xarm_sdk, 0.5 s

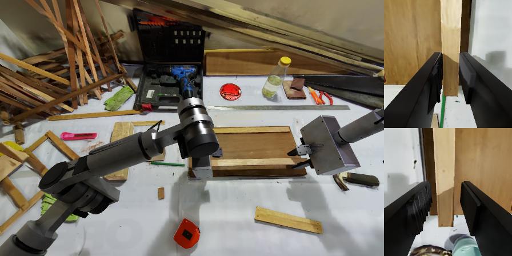R 434 -323 68, 0 16 -99, 100 3 0, 36. L 424 -21 69, 0 -15 -99, -100 -3 0, 20. Camera 243 21 611, 50 1 -87, 1 -100 0
right.set_servo_cartesian([433.9, -322.9, 67.8, 179.7, -9.0, 91.6])
right.set_gripper_position(426)
left.set_servo_cartesian([423.7, -21.4, 68.9, 179.8, -8.8, -88.1])
left.set_gripper_position(235)

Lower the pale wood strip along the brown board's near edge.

right.set_servo_cartesian([433.8, -322.8, 67.7, 179.7, -9.0, 91.6])
right.set_gripper_position(185)
left.set_gripper_position(0)
